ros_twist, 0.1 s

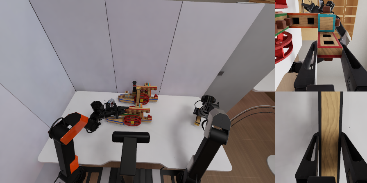R 397 -508 61, 38 -26 -89, -48 -88 6, 31. L 331 43 192, 26 -97 1, 1 1 100, 32. Camera -100 -13 808, 70 -1 -72, 3 -100 4

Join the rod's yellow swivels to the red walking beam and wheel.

right_twist: {linear: {x: -0.028, y: 0.106, z: 0.073}, angular: {x: -0.28, y: 0.19, z: 0.64}}
right_gripper: {position: 0.000}
left_twist: {linear: {x: 0.000, y: 0.000, z: 0.000}, angular: {x: 0.00, y: 0.00, z: 0.00}}
left_gripper: {position: 0.000}
